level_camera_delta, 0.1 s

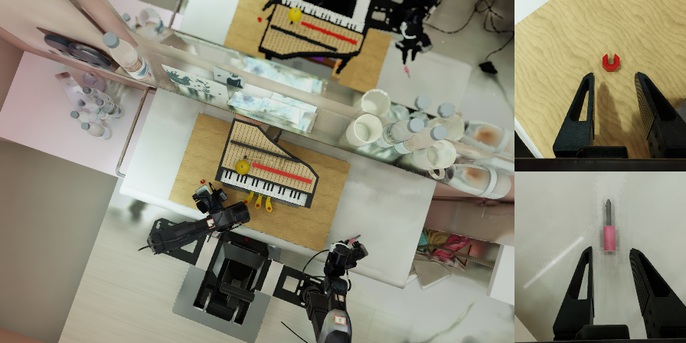R 359 1247 -214, 56 76 35, 53 0 -85, 29. L -187 1186 8, -40 64 65, 85 1 52, 32. Camera 1296, 0 100 6, 100 0 0

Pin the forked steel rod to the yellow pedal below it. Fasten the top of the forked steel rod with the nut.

R508517504499500501501 L492511510501502500501
